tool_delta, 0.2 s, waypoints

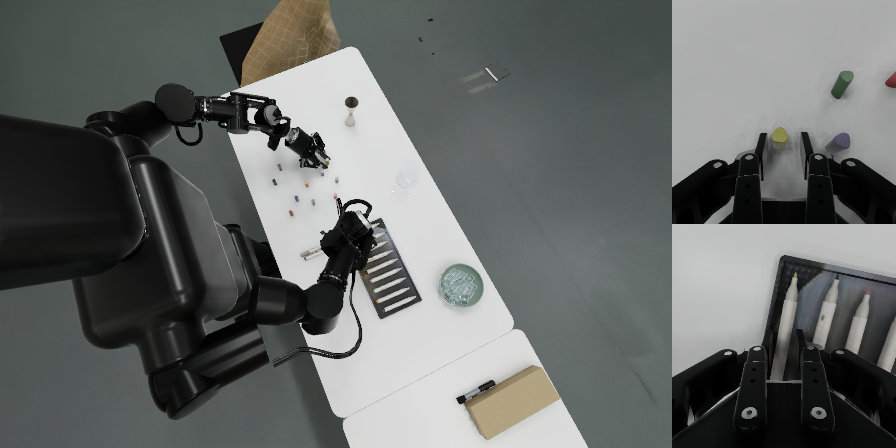R 90 989 253, 18 96 21, 59 7 -81, 25. L -39 997 508, 64 74 -19, -29 1 -96, 32. Camera 1012, 0 96 27, 100 0 0

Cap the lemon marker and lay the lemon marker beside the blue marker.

R496499500500499499499 L499500501500500500499
